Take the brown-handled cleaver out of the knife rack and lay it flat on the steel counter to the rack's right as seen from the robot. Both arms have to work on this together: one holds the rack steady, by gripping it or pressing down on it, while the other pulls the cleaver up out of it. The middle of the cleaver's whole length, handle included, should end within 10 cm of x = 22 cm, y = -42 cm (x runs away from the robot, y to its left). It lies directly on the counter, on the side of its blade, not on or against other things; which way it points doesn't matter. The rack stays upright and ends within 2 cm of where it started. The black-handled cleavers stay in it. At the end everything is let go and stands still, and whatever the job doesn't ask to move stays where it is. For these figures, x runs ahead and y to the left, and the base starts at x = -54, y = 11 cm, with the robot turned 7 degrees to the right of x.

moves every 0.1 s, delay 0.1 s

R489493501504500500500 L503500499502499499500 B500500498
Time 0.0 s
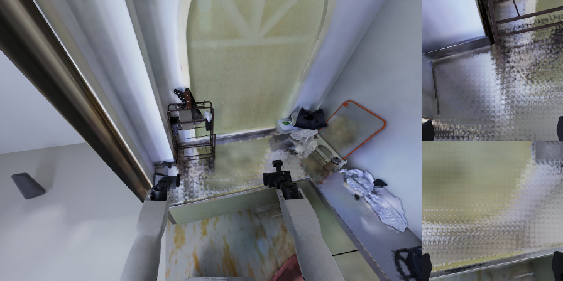C546 R586684363508562578599485501089e578654211 L440687362492562578599513499090e449654211 E500547

R476485503507499501500 L507501496504498498500
R466481503509499503500 L508502495505498498491
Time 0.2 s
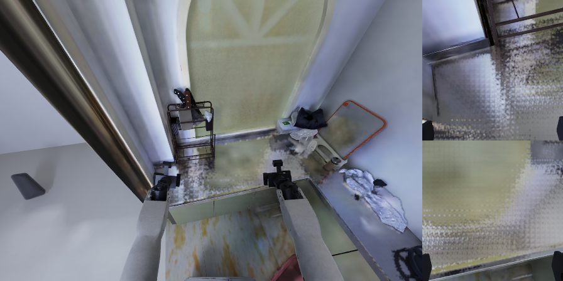C546 R584682363510558581599484499089e577655211 L440686363492559580599513500090e450654211 E500547

R461481503510498503500 L509505493504498498492
R465481503510499502500 L507504494503498499500
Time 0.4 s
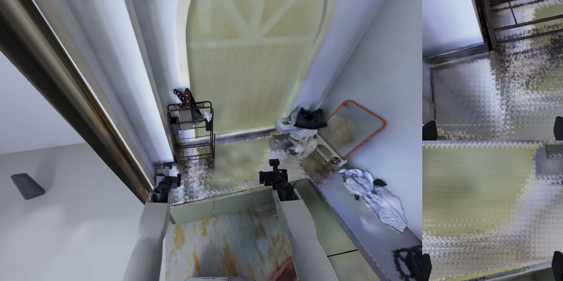C546 R576678364508552585599486500089e573655209 L442687362492557582599512501081e452655209 E500547

R466481503509499502495 L507503495503498499496
R466480503510499502495 L506502495504498498495
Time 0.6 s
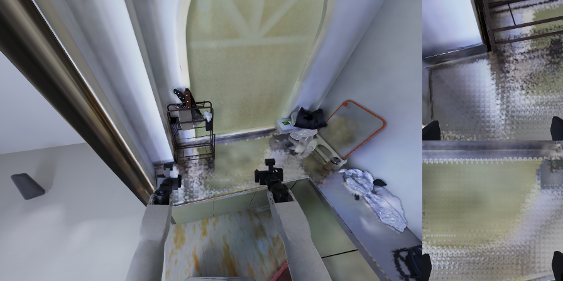C546 R570674364507547588599487499087e570655208 L443687362491555583599512503079e453655208 E500547

R465479503510499503500 L506503495504499498500
R477487501506500502500 L504503495
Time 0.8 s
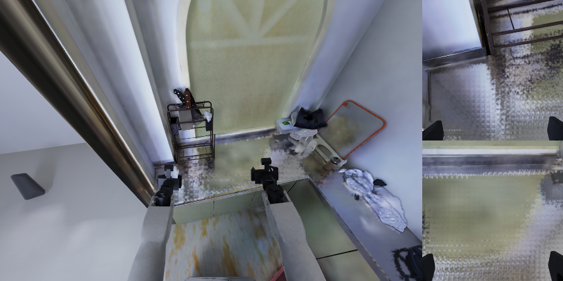C546 R564670365506540591599488499084e566655207 L444687361492552585599511503076e454655207 E500547

R478487502506500502500e498500499 L503503495501498499496
R472483503508499502500e499500499 L505502496503498499495
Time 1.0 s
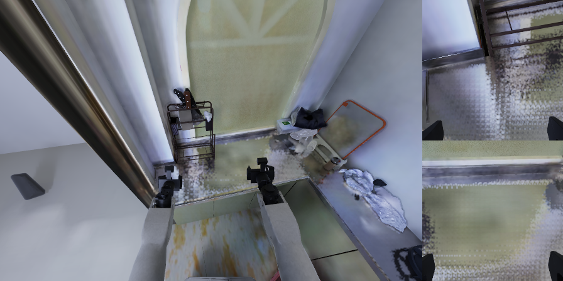C546 R560668365507537593599489498084e565655207 L444687361491551585599511504074e455655206 E500547

R468479503510498501500 L508502495504498498500
R480486502506499501500 L505503495
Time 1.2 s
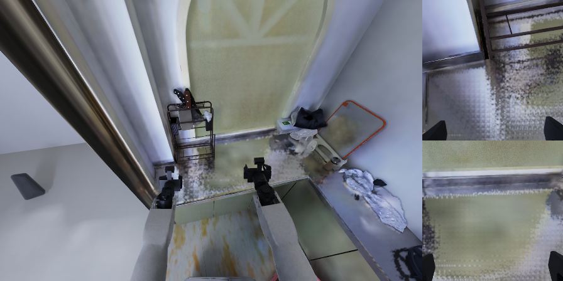C546 R554664366505531595599489498084e564655206 L446687361491548587599510505071e457655205 E500547

R478486502506499502495 L504504495501499499500
R473482504509499502495 L504502496503498499500
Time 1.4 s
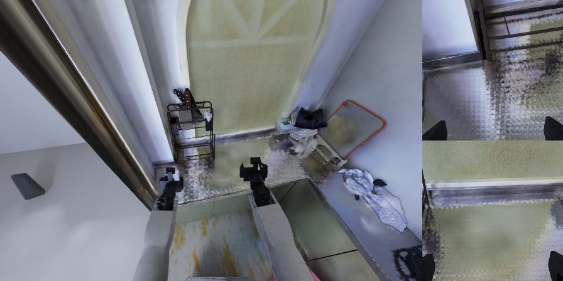C546 R551662366504528596599490498082e563655206 L447687360491548587599509505071e457655204 E500547

R466479504510499502500e499500505 L506502495504498498500
R474487502506499502500e505501505 L506504495e500500494
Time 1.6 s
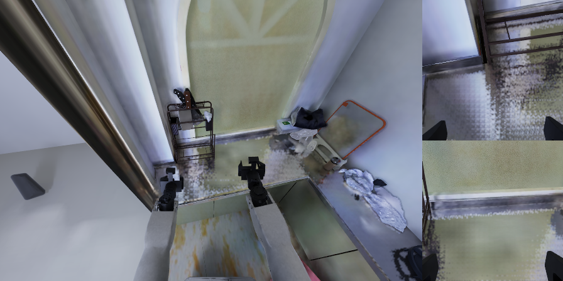C546 R544657366504520598600491497079e562655206 L447686360490544589599508507071e458655203 E500547

R478487504506499501500 L505505495501499499491e498500494
R482483505509501501500 L503502496503498499491
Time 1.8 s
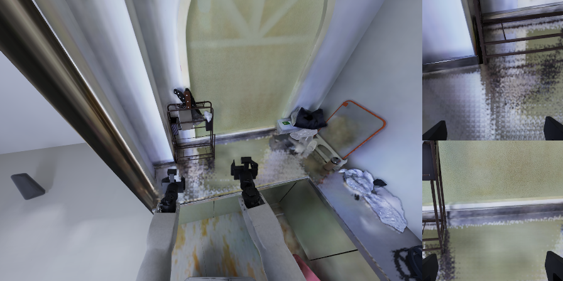C546 R540655366504517599600492498079e562655207 L450687359492544589600507506066e459654202 E500547

R469479504510499502500 L503502495503498499500
R473486502506498502500e503501508 L502504495
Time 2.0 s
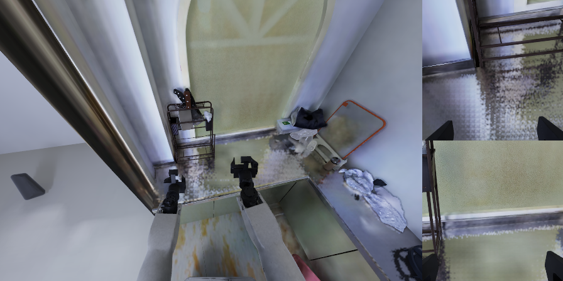C546 R533651367503509600600493498079e560655208 L451687359491541591600507507061e459654201 E500547

R477486503506499502500e506501511 L504504495502498499495
R477482505508499501500 L504502496503498499495
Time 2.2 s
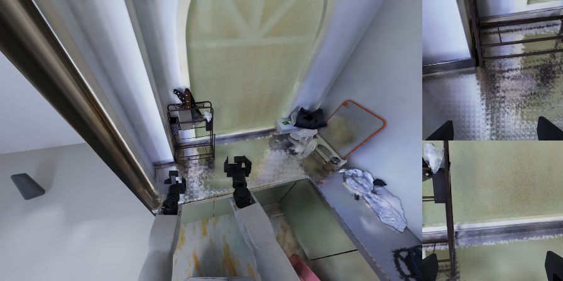C546 R529649367502506600600495499079e560655209 L451687359490540591599507508059e459654201 E500547

R472479506510500501500 L506504495503498498500e499499494
R476485503506499501500 L503504495e495500495
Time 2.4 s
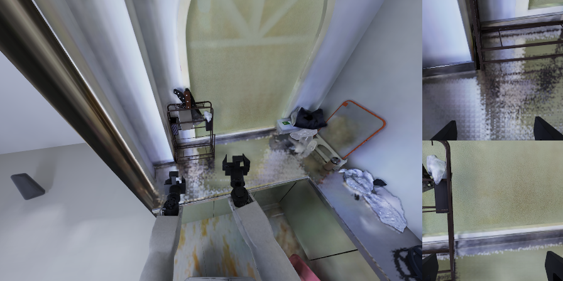C546 R526645368503499600600494497079e560655211 L452687358489537592599506510056e460654200 E500547

R475486503506498502493e501500513 L504503495502499499495
R474482504509499502493e504500516 L503502496503498499495
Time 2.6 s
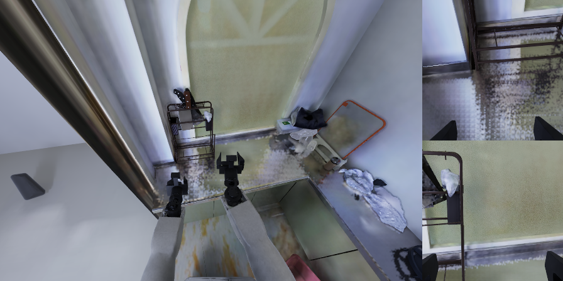C546 R520643368502496600600496497076e559654213 L454687358490536593600504509054e459654199 E500547

R469478505510499501500 L503503495503498499500
R481486504506499501500 L503504495
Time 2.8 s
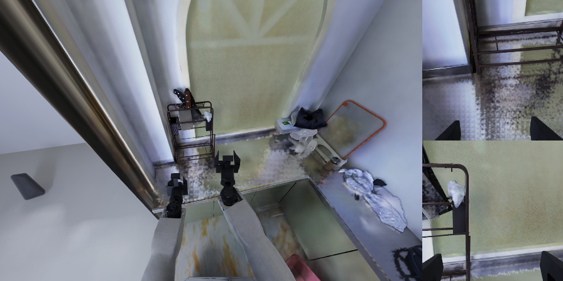C546 R515639369502489599600496498072e559654215 L454687358489534594599504510051e459654199 E500547

R478485503506499502500 L503503495502498499496
R472482503508499501500e499499519 L504502496503498498500e498500496
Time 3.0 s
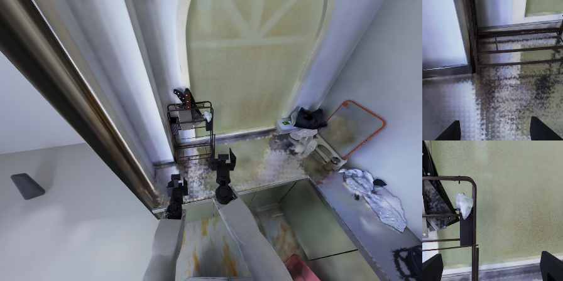C546 R511636369501485599600497498072e557654218 L454687357489532594599504511049e460654198 E500547

R469482504509499501500e501498523 L505503495503498498500e497500495
R476483504507498501500 L504504496
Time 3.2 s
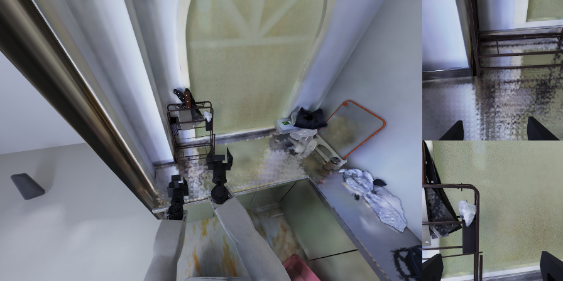C546 R503634369500479598600497500072e557654221 L457687357489530595599502511047e460654198 E500547

R489487505505500501500 L500504496501499499495
R487489503505500501500 L499502496502498499495
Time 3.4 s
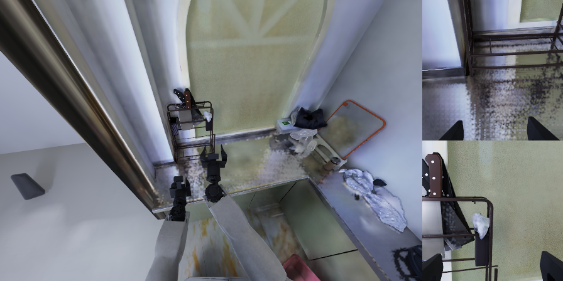C546 R502630370501475597600498499072e556654224 L458688357489529595599502511044e460654197 E500547

R484491502505500501500e503498517 L500502496
R483491501504499501500e506498517 L501503496
